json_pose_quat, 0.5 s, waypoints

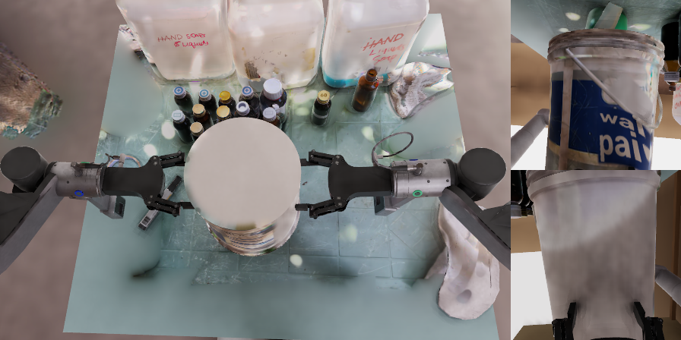R 343 -23 258, 1 99 -15, -100 2 7, 70. L 345 171 257, 1 -99 -16, 100 2 -7, 70. Camera 149 7 853, 35 8 -94, 2 -100 -8
{"right": {"position": [0.343, -0.023, 0.258], "rotation": [0.447, -0.513, 0.558, 0.474], "gripper": 0.070}, "left": {"position": [0.345, 0.171, 0.257], "rotation": [0.445, 0.513, 0.561, -0.474], "gripper": 0.070}}

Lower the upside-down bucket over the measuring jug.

{"right": {"position": [0.340, -0.016, 0.230], "rotation": [0.447, -0.511, 0.555, 0.480]}, "left": {"position": [0.340, 0.166, 0.230], "rotation": [0.442, 0.515, 0.552, -0.485], "gripper": 0.069}}
